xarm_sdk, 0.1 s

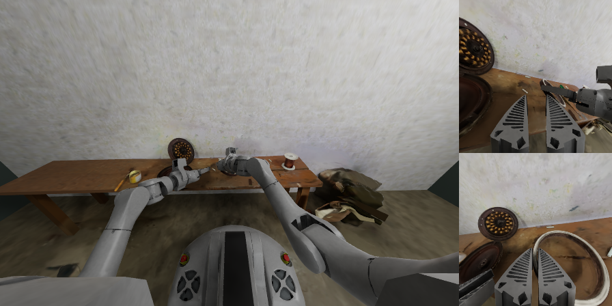R 572 94 99, 75 40 -52, 26 -91 -33, 13. L 493 171 119, 83 -42 -36, -26 -87 42, 49. Base. Camera -125 22 594, 86 0 -50, 0 -100 -1
right.set_servo_cartesian([571.6, 94.2, 98.5, -148.0, -52.1, -10.1])
right.set_gripper_position(92)
left.set_servo_cartesian([492.8, 170.9, 118.8, 130.6, -56.4, 27.7])
left.set_gripper_position(349)
base.move(0.0, 0.0, 0.0)

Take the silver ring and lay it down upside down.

right.set_servo_cartesian([572.7, 99.6, 66.9, -163.5, -52.5, 2.3])
right.set_gripper_position(4)
left.set_servo_cartesian([481.9, 186.8, 120.5, 146.1, -62.0, 14.2])
left.set_gripper_position(351)
